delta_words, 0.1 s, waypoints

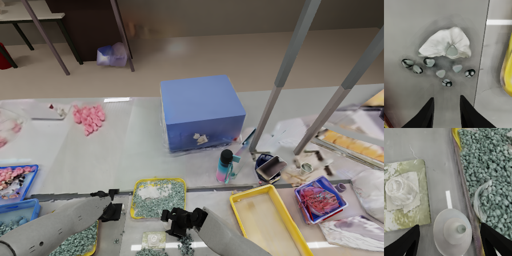R -120 954 227, -69 71 9, 13 1 99, 65. L -379 959 258, -1 100 1, 100 1 5, 28. Base. Camera 995, -1 76 64, 100 2 0

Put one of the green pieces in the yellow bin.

R tipaway 0 close 40 L down 6 near 4 tipnear 1 B500500500
